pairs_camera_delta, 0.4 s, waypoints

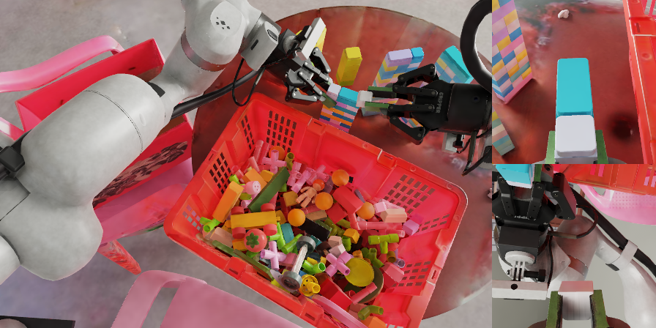R 220 -110 664, -89 -17 42, -26 95 -18, 23. L 178 -140 807, 80 52 28, -43 84 -33, 24. Camera 878, -4 -37 -93

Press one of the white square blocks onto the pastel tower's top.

R: position x=-5 y=-40 z=+55 rotation rx=-5.5 ry=-2.6 rz=+10.8 grip=-22 | L: position x=+0 y=+1 z=+5 rotation rx=+0.1 ry=-0.2 rz=+0.0 grip=-24
